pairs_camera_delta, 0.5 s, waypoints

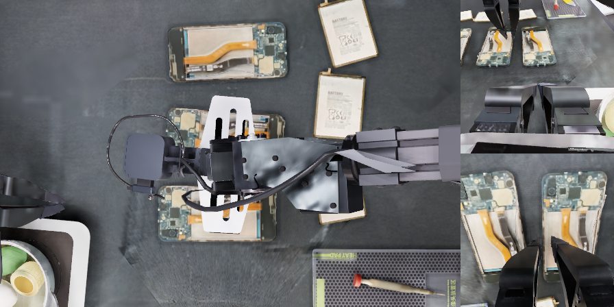R -13 14 833, -17 2 99, 7 -100 3, 9. L -207 58 785, 87 10 48, -10 99 -1, 0. Camera 865, -2 -2 -100

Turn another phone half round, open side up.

R: position x=+2 y=+0 z=+19 rotation rx=+0.0 ry=+0.3 rz=-0.1 grip=-1 | L: position x=+0 y=+0 z=+0
